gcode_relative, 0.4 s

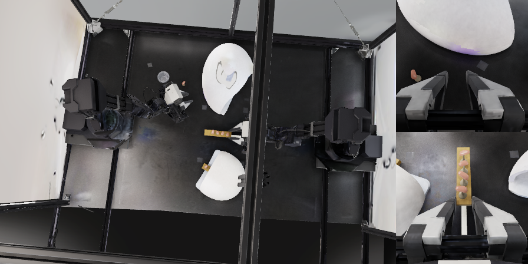R 3 -31 38, 2 80 -60, 100 0 2, 23. L 129 150 63, 43 -66 -61, -83 -55 1, 25. Camera -212 64 1488, 15 2 -99, 10 -100 -1

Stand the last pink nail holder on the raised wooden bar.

T1 G91 G1 X0.0 Y0.0 Z0.0 A0.0 B0.0 C0.0 S0.0
T2 G91 G1 X22.2 Y16.5 Z-4.5 A0.2 B0.0 C6.5 S26.4
